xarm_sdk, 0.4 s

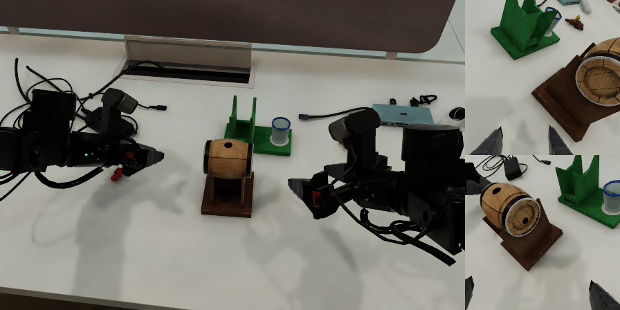R 379 -132 131, 51 73 -46, 67 -67 -33, 87. L 444 140 83, 45 -77 -46, -64 -63 43, 34. Camera -37 -53 611, 68 7 -73, 11 -99 0
right.set_servo_cartesian([378.5, -132.3, 131.4, -143.9, -55.7, 13.9])
right.set_gripper_position(847)
left.set_servo_cartesian([444.0, 139.6, 83.1, 136.9, -51.3, -9.4])
left.set_gripper_position(327)

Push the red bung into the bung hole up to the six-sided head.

right.set_servo_cartesian([364.1, -159.8, 138.0, -160.8, -43.5, 16.8])
right.set_gripper_position(849)
left.set_servo_cartesian([451.5, 167.7, 75.7, 151.0, -37.6, -12.0])
left.set_gripper_position(318)
